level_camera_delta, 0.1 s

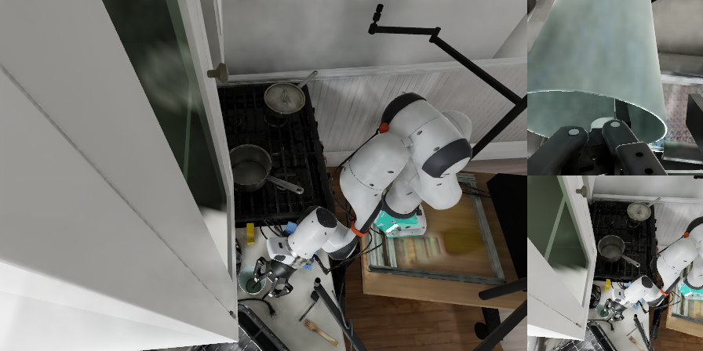R -9 1011 178, -53 74 -42, 71 12 -69, 41. Camera 1129, 0 86 51, 100 0 0

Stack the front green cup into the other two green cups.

R499502499500500501499
